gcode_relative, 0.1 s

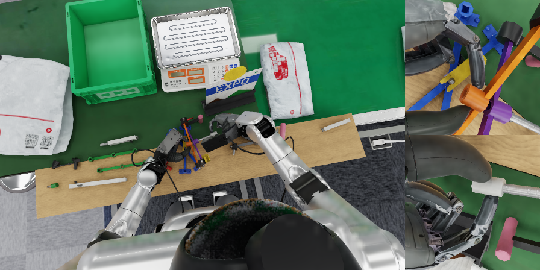R 360 -61 72, -36 20 -91, 89 36 -27, 13, tips 63 144 97, 66 139 130, 26 100 80, 23 99 84, 8 124 87. L 334 40 70, 4 -91 -40, -90 -20 38, 17, tips 38 -136 106, 22 -134 144, -11 -109 87, -17 -111 85, -26 -133 88. Camera 155 10 1008, 22 -3 -98, -13 -99 0

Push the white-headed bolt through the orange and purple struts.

T1 G91 G1 X-1.0 Y3.5 Z-0.2 A0.0 B0.0 C0.0 S0.0
T2 G91 G1 X0.3 Y0.3 Z-0.1 A0.0 B0.0 C0.0 S0.0
